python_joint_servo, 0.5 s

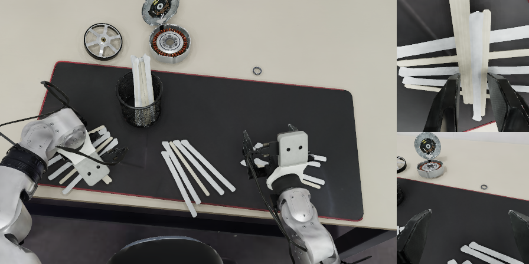R joints 8 -38 -6 -37 46 32 -14, 319 -204 129, 98 8 -19, 8 -100 0, 82. L joints -71 41 -72 40 25 -30 -67, 352 161 18, 12 8 -99, -57 82 -1, 26. Camera 0 1 861, 41 -9 -91, -10 -99 6
right.servo_j([0.144, -0.669, -0.097, -0.647, 0.797, 0.558, -0.247])
right.gripper.move(0.082)
left.servo_j([-1.238, 0.724, -1.249, 0.692, 0.434, -0.527, -1.175])
left.gripper.move(0.026)

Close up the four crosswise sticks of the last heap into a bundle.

left.servo_j([-1.221, 0.769, -1.241, 0.554, 0.414, -0.446, -1.212])
left.gripper.move(0.038)
